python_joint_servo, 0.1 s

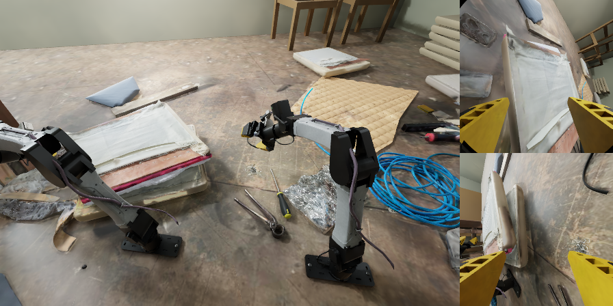R joints 28 111 90 -26 -29 36, 418 5 170, 29 71 -63, 19 -69 -69, 89. L joints 80 122 119 -81 60 29, 212 706 233, 86 -8 -50, 35 -63 69, 88. Camera -306 -6 756, 73 10 -68, 14 -99 0
right.servo_j([0.487, 1.945, 1.573, -0.450, -0.511, 0.624])
right.gripper.move(0.089)
left.servo_j([1.403, 2.130, 2.084, -1.410, 1.047, 0.500])
left.gripper.move(0.088)

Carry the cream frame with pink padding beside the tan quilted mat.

right.servo_j([0.550, 2.149, 1.705, -0.213, -0.671, 0.803])
right.gripper.move(0.088)
left.servo_j([1.453, 2.221, 2.015, -1.131, 1.232, 0.202])
left.gripper.move(0.087)
